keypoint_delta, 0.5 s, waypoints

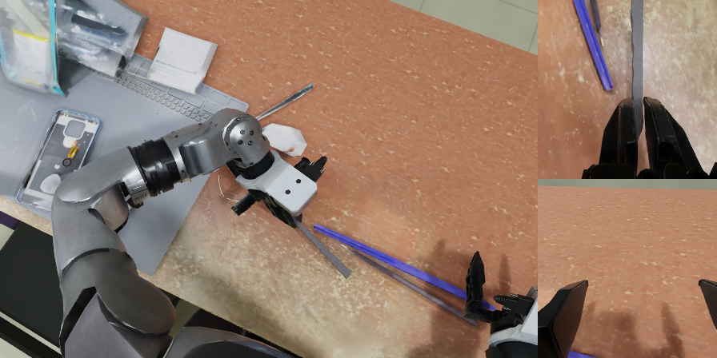R 316 642 89, 20 35 91, 97 4 -23, 81. L 36 682 162, 45 75 -49, -72 -2 -70, 7. Camera 731, 0 95 31, 100 0 0

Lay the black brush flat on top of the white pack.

R500500500500500500500500500 L434479527558499567531498568
